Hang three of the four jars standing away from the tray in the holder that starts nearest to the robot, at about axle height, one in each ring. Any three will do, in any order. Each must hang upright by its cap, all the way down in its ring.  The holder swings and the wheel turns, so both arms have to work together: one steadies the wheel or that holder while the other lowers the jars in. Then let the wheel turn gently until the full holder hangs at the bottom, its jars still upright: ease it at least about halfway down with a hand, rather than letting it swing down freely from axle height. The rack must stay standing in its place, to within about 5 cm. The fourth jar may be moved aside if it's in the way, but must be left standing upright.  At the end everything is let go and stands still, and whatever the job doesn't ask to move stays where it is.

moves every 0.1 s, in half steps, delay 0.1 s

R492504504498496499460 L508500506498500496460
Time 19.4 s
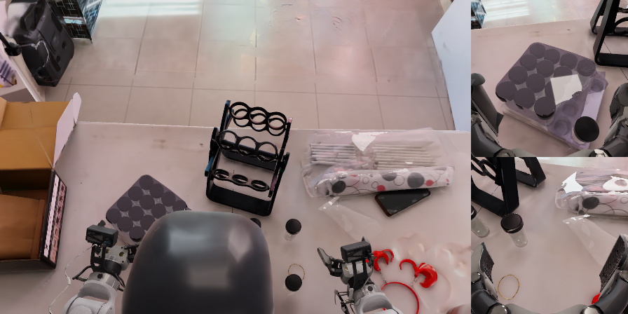C561 R572764329477528593597500524121e555745199 L430755337521524595598498479121e406736199

R483508511495494497460 L514500512496502492460
R468516522490486493464 L528496523492504483460
R457518529487480491483 L539496531489506476471
R456518531484476492493 L544492534488508471483
R458518530482474491500 L542494535487508470493
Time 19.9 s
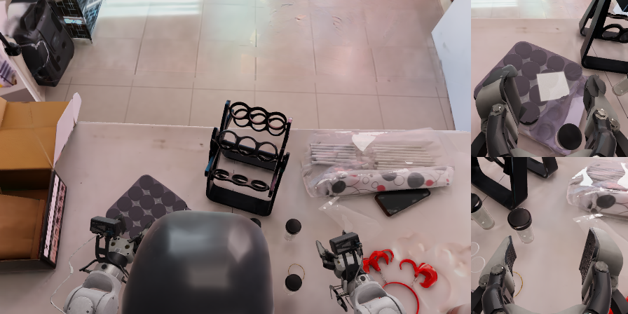C561 R564768334467539586593498537073e563747205 L437755342529528592595480476062e407741206

R462516528482472488500e576502553 L537494532487508470500
R463516526482472488500e575498557 L533494529485508468500
R466516526482472488500 L531494530484508470500
R468516527483474489500 L528494530486506471500
R467514528484474487500 L527494528487506470500
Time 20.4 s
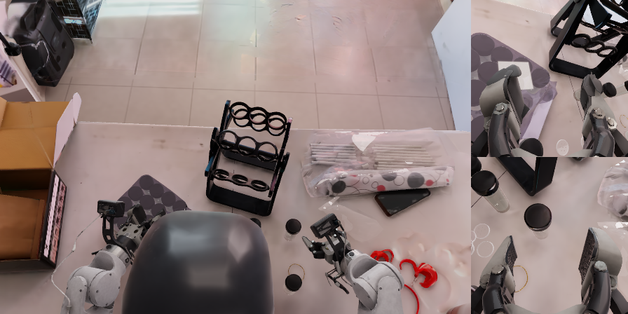C561 R555773340453557567581498559072e579747220 L447754349544530584583450474060e411748218

R465514527483474489500 L526496527487508470500
R465516527483474489500 L526496527486508471500
R468520527483476489500e539484579 L524498525484506470500
R477516521490484493500e527486557 L526496527484506470500
R488514514494490494500 L526498527484506470500
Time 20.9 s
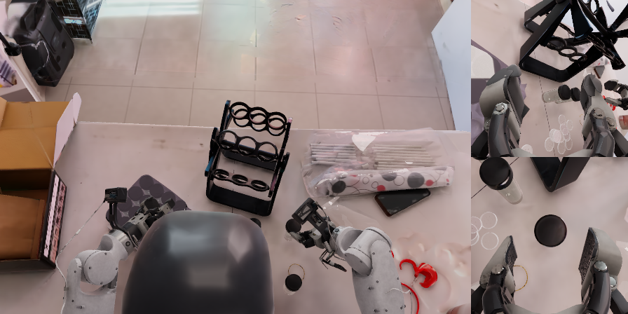C561 R547778346447569548567500574072e588745236 L454754354558528576564426478060e415752229

R494508506497494498500 L527496528485506468500
L527496525485508468500
L527496525486508471500
L527498528484506470500
L532496528485508468500
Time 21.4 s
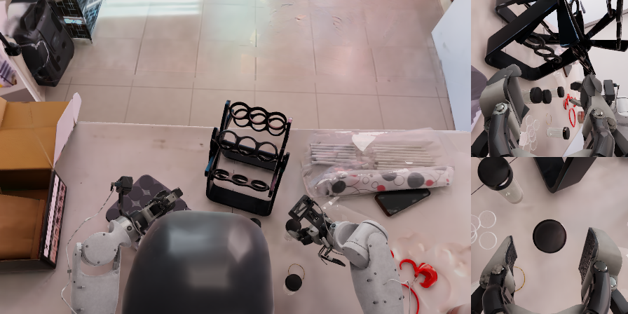C561 R546779346446571546565501576072e590744240 L462753360570520568539409487060e420754240

Re512490501 L532496528485508468500
Re514488500 L532496531484506470500
L533498529484506473500
L523498520491506482500
L518498517493504486500
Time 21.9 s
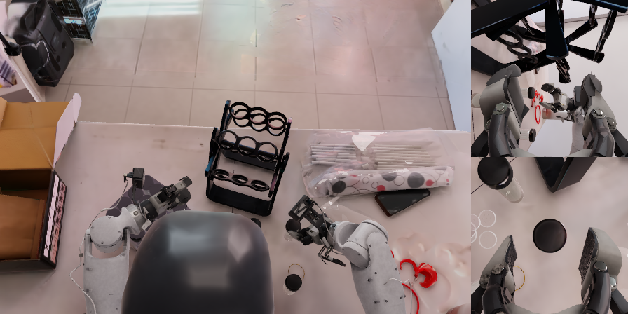C561 R547779346446571546565501576072e591743240 L470752366578510562515401497060e425755249

L518498517494502487500
L519498515493502488500
L516498513495502489500
L514496512497504491500
L507498507499502494500
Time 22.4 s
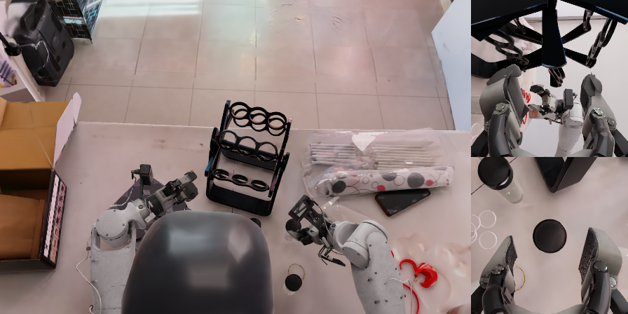C561 R546779346446571546565501576072e591743240 L474752370580505560505400502060e427754253

Re510492499 L507498507498500496500
Re510490499 L512498508497502493500
L512498511496502492500
L508498506
L503498502
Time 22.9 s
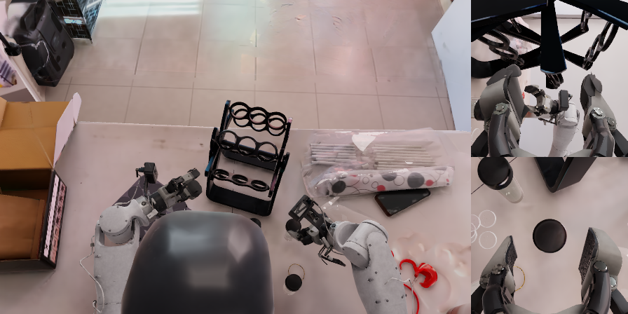C561 R547779346446571546565501576072e592742240 L476752371581504559502400504060e429754256

hold
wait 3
R495510504 L507498504
R491520506 L511500509
R488526507500500500493 L517500514502500501488
R491526506500500500493 L518500512502500501488
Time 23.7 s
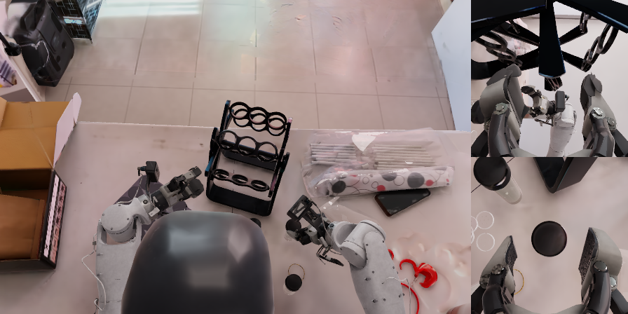C561 R545782347446571546566501576070e591743241 L478752373581503559501400504056e429754257

R492522504500500500495 L518500509500500500493
R492518504 L513502509
R493516503 L512500508e490500508
R496510502 L508500506e485500504
R497510501500500500493 L508502503
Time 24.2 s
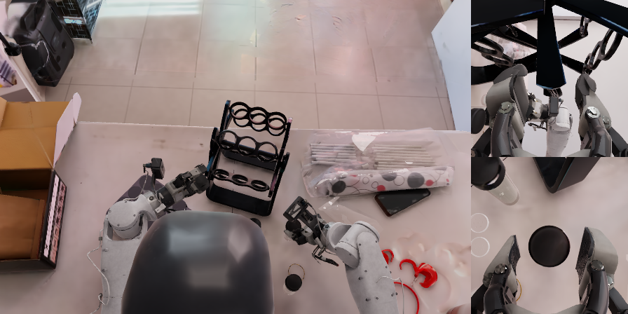C561 R544787348446571546566501575065e589744242 L481752375581503559501400504049e430753259

R497512501500500500493e506496502 L510502507
R497514501500500500495e508494503 L510502507
R501510498498500499473 L507502504502500501467
R501506498498500499473 L506500502502500501467
R502504501500500500483 L504500501500500500478
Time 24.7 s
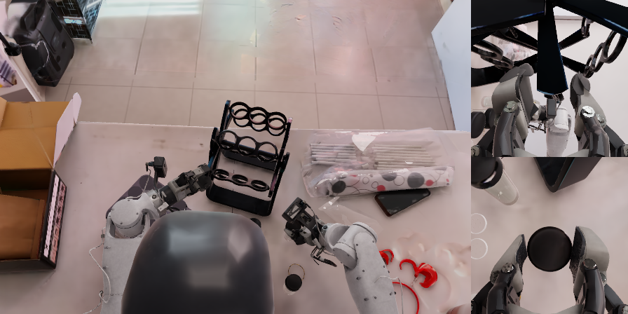C561 R544789348446571546566501575047e590744242 L482752376581503559501400504033e429753260

R502502501500500500486 L504500501500502500484
R501502498500500500486 L503500499500502500484
R501502498498498499486 L503500499500500500484
hold
hold
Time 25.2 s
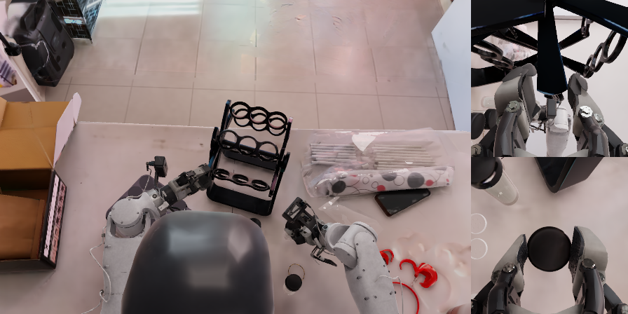C561 R544789349446571546565501576047e590744242 L482752376581503559501400504033e430753261

hold
hold
R499494497 L501498498499500502490
R498484499 L500494500496500502490
R490456501 L502490501491500503490
R484430502 L501486503485502504490
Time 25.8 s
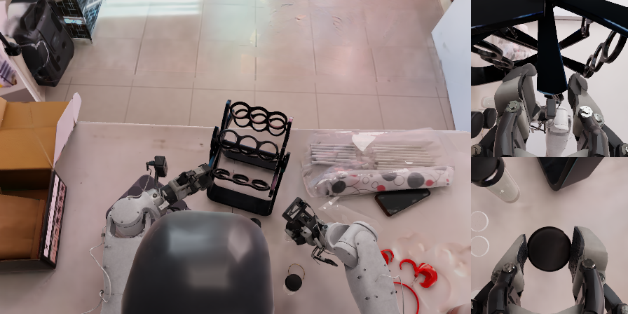C561 R543786348446572544565502576047e591743243 L483751376580506559502400508033e430753261

R487438506 L501488503489502505490
R481442504 L501488503489500505490
R473434501 L498486503487500506490
R467428502 L499486504488500507490
R465430503 L499486504488500507490
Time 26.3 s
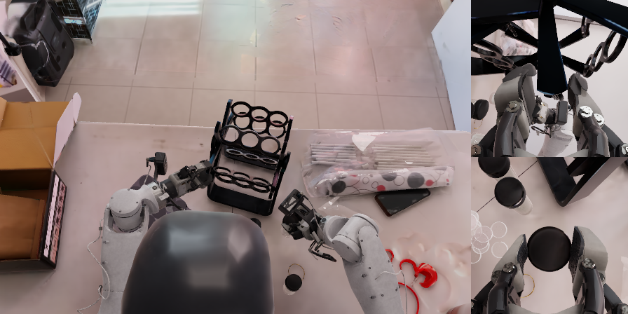C561 R538771348447572545566502575047e592742246 L483748377580516557505402520033e429752264

R460430502 L498486506487500506490
R460430502 L498486506487500506490
R457430503 L498486506488500507490e484494523
R456428504e514480540 L498488506488500507490e484494523
R456428504e519470544 L498488506489500505490
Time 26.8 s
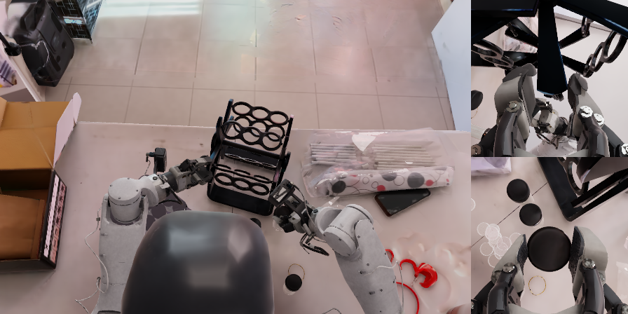C561 R529756347446572545566503575047e592740254 L484744378580526555509405531033e428751268

R461432505 L498490506492500504490
R458432506 L498494503495500504490
R454430508e504472555 L498496503
R453428512e508462560 L498498503
R460430514506500499490 L496498502
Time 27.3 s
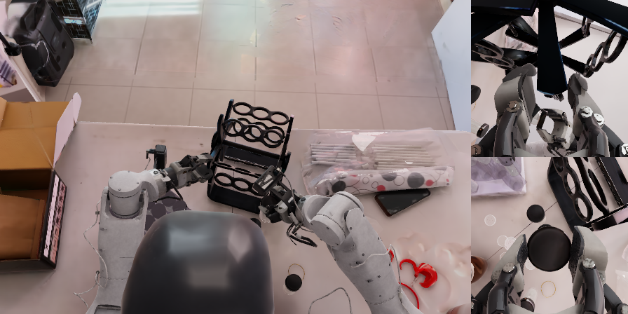C561 R519740349446572545566502575047e593734267 L484743379579529553511407535033e427750271

R458434513 L496498502
R453436517e490462563 L496498502
R454436522e492452567 L496500502
R460438524
R455440528
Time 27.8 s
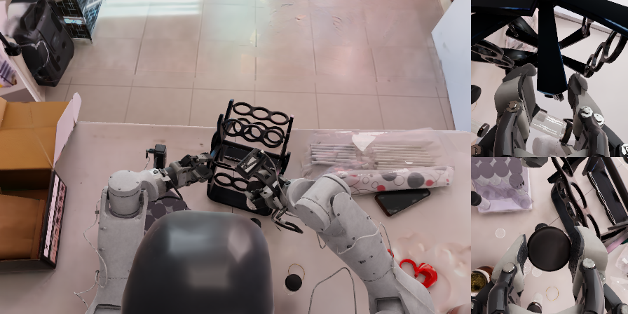C561 R509726353447571546566501575047e590725282 L484743379579530553511407536033e427750271

R451444534e473452562
R453448534e483444554
R458456542 Le511498502
R455462549 Le512498501
R456468548
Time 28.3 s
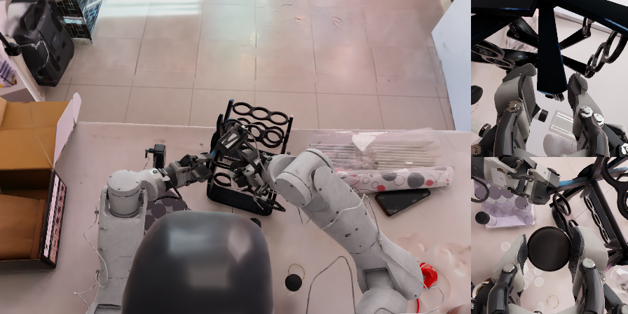C561 R498716363447571546566501575047e583715295 L483743379579530554512407535033e428750271

R465480546e483452532
R474490543e497450522
R489494538
R487494530
R484494523
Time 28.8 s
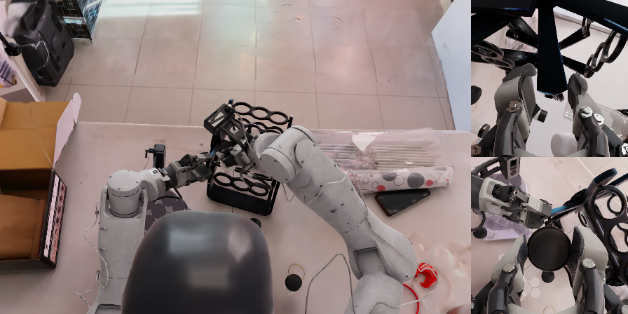C561 R492714373447571546566501575047e578707301 L483743379579530554511407535033e428750271

R489494517e504466508
R491494513e511464505
R499496516
R497498515
R494498513
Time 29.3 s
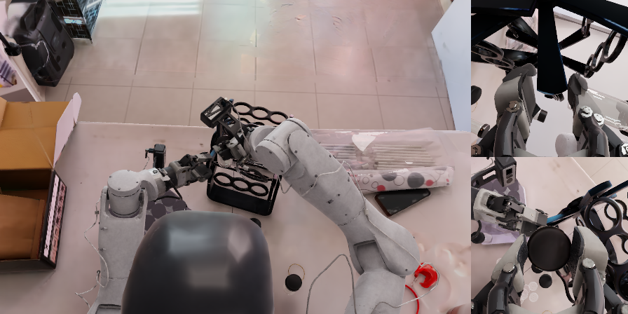C561 R491714377447571546566501575047e578703303 L483743379579530554511407535033e428750271

R494496513e502478504
R494496508e503478502
R499494504
R499494502
R497494501
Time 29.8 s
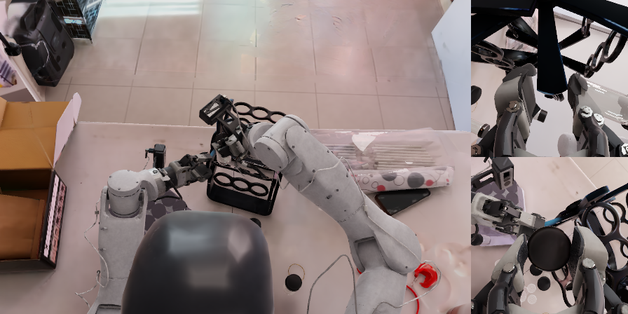C561 R490714379447571546566501575047e578701303 L483743379579530554511407535033e428750271

R497496501
R497494501
R498496499
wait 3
R498508496
R499516494
R502524494
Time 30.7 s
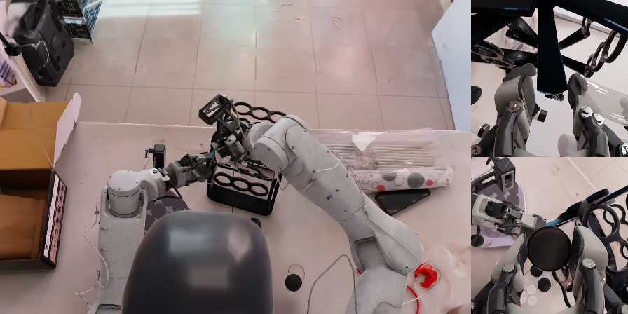C561 R489715378446570546566501575047e578701303 L483743379579530554511407535033e428750271

R502524494
R500522493
R499522494e511496495
R501520498e509492497
R504516501
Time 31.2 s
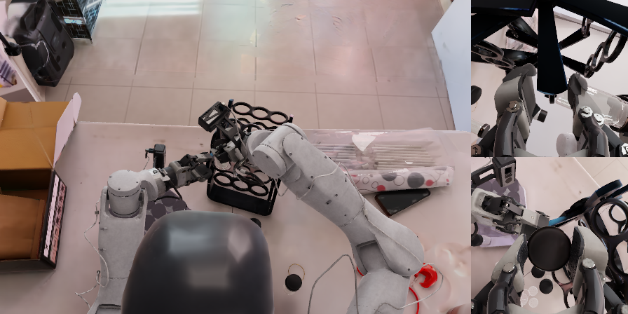C561 R489720377446571546566501575047e579702302 L483743379579530554511407535033e428750271

R503512502
R502512504
R504512505
R504512505
R502514504
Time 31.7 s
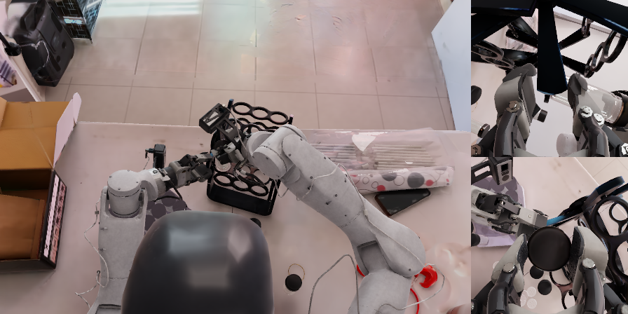C561 R489721378446570546566501575047e580702302 L483743379579530554511407535033e428750271

R502518501
R502516501
R502512501
R502506501
R502504501
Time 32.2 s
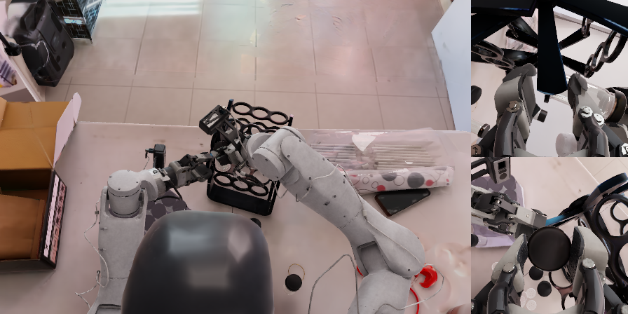C561 R489723378446571546566501575047e580703302 L483743379579530554511407535033e428750271

R502504501
R502504501
R503504499
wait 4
R500520500
R500542500
R500552500
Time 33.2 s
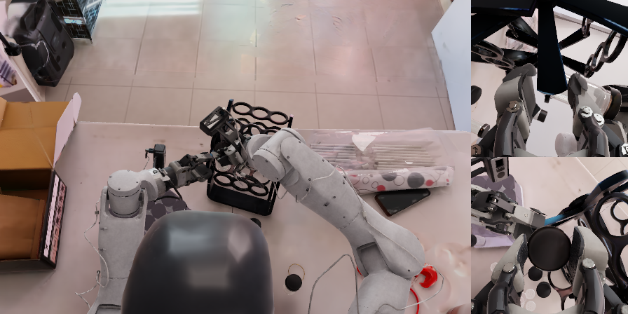C561 R489727378446570546566501575047e580705301 L483743379579530554511407535033e428750271

R500546500
R500538500
R501530498
R501522498
R500516500
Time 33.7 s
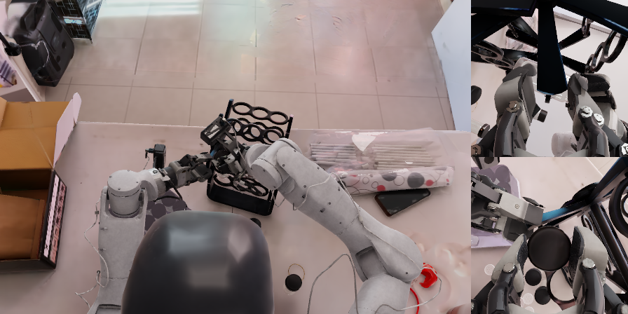C561 R490736378446571546566501575047e581709299 L483743379579530554511407535033e428750271

R500516500
R500516500
R500516500
R500514500
R502510501
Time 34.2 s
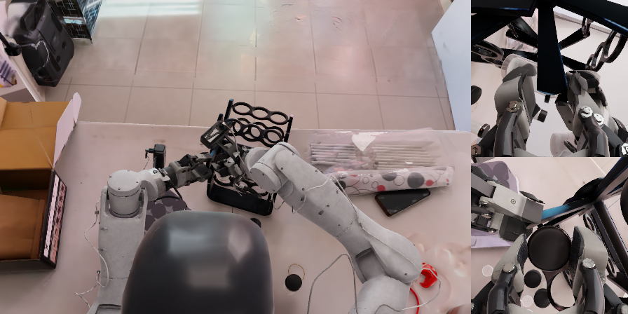C561 R489740378446571546566501575047e581710299 L483743379579530554511407535033e428750271

R502506501500500500514e497512498
R501504503500500500514e496510499
R497502501499500502511
hold
hold
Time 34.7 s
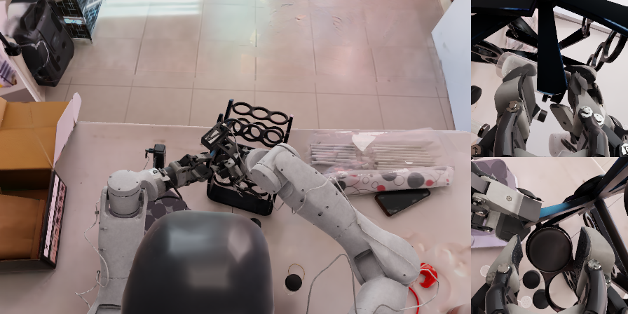C561 R490741378446571546566500575059e581711298 L483743379579530554511407535033e428750271

hold
R498492499
R499484497
R507474478
R514466461
R522480445
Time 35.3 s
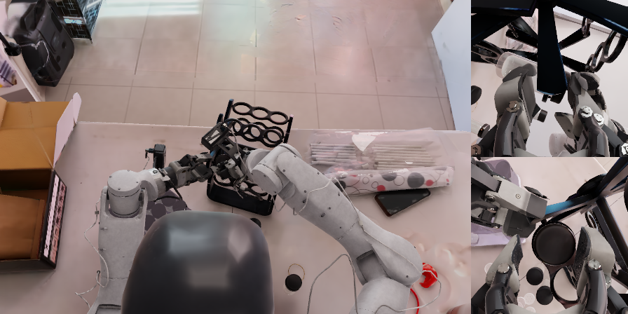C561 R491737374446571546566501575059e583711297 L483743379579530554511407535033e428750271

R525494437
R524506442
R525516445500502500500
R528524440e535520454
R526528443e533520454
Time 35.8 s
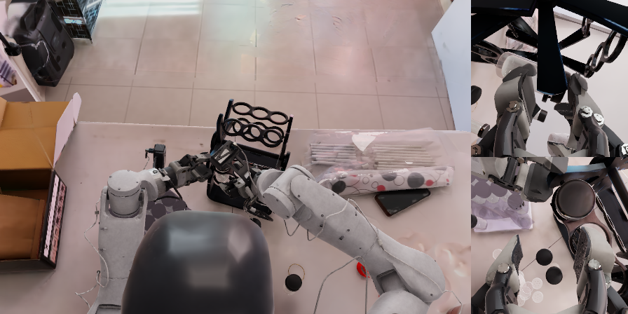C561 R497738359446570547566501575059e593712288 L483743379579530554511407535033e428750271

R528536451498500499513
R530546455498502499513
R530548458498502499508
R529556467
R531564475
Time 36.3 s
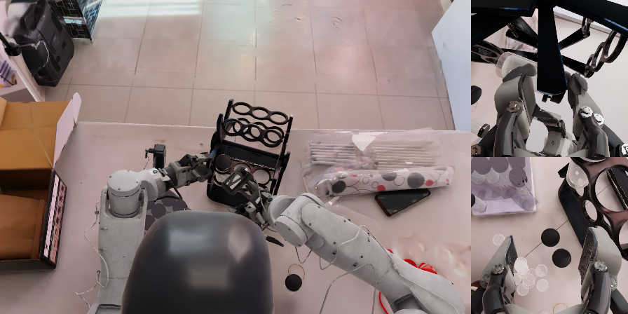C561 R504748349447570547567501574072e601715276 L483743379579530554511407535033e428750271

R532568478
R532570485
R531570489e510516463
R532570495498504499500e507518468
R519544496
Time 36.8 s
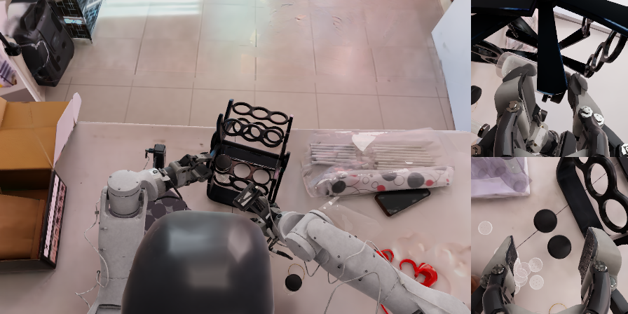C561 R511765347447570547567501574072e605717268 L483743379579530554511407535033e428750271

R517536497
R514536500
R517540499
R513532499
R512526501
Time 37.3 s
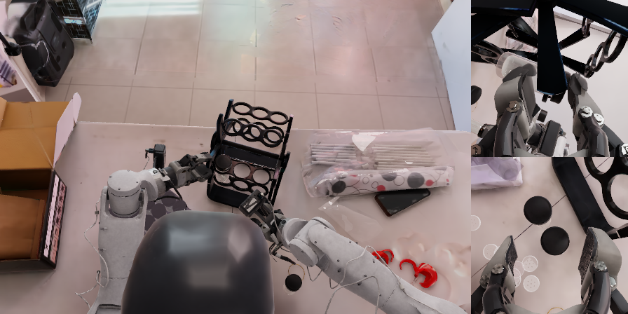C561 R514773347447570548568501574072e605719265 L483743379579530554511407535033e428750271

R510522499
R507514500
R506512499
R504514501
R504518501
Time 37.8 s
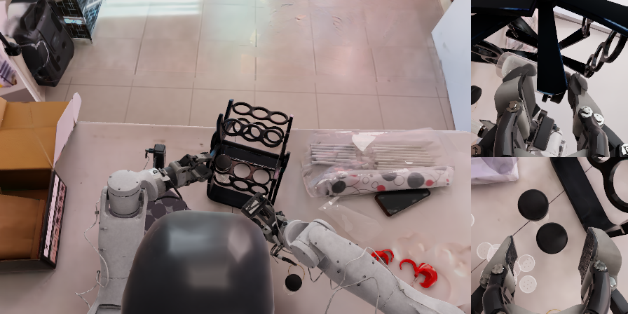C561 R515776347447570548568501573072e605719264 L483743379579530554511407535033e428750271

R503516499
R501512498
R501506498
hold
hold
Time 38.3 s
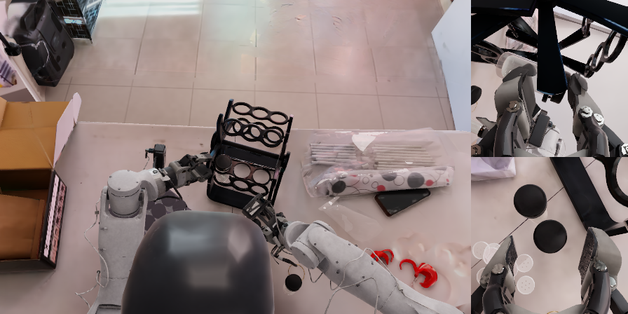C561 R516779347447571547568501573072e605720264 L483743379579530554511407535033e428750271

hold
R495512504
R493522507
R491528506500500500493
R491528506500500500493
R492524504
R495520504
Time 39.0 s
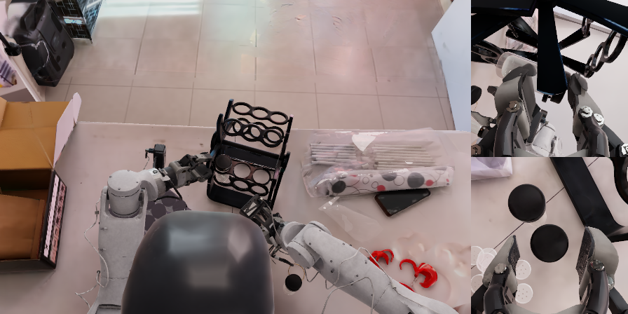C561 R514784349447570548568501573065e603722266 L483743379579530554511407535033e428750271

R496516502
R497512501
R497512501500500500493
R499514502500500500493
R498514499498500499495
